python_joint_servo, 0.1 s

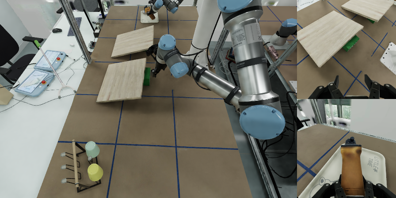R joints 45 -109 95 -61 76 114, 421 -842 49, 34 -64 -69, -89 -46 0, 55. L joints -56 -75 -135 -114 -133 -14, 334 416 292, 7 -32 -95, -73 -66 16, 74. Camera 374 1121 1000, 3 -57 -82, -100 -3 -1
right.servo_j([0.787, -1.903, 1.656, -1.069, 1.330, 1.987])
right.gripper.move(0.055)
left.servo_j([-0.972, -1.308, -2.352, -1.993, -2.322, -0.246])
left.gripper.move(0.074)

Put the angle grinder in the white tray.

right.servo_j([0.778, -1.899, 1.644, -1.062, 1.326, 1.995])
right.gripper.move(0.014)
left.gripper.move(0.075)
